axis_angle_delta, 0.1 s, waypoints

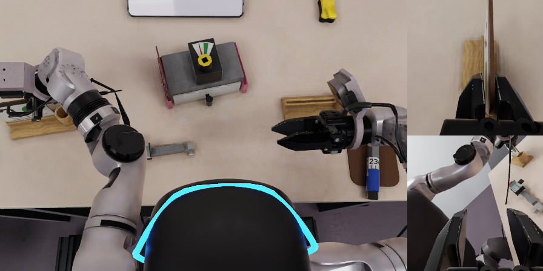R 210 -116 190, -1 100 -5, 71 -3 -71, 37. L 324 355 80, -11 70 -71, 99 13 -3, 9. Camera 62 15 671, 30 -1 -95, -4 -100 0

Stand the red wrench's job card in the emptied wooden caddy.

right position: 3.3 -1.5 -2.2; rotation: -0.70 -0.65 -0.31 18.1; gripper: 4.8
left position: 0.1 0.0 0.2; rotation: 0.43 -0.90 0.03 0.4; gripper: 2.6
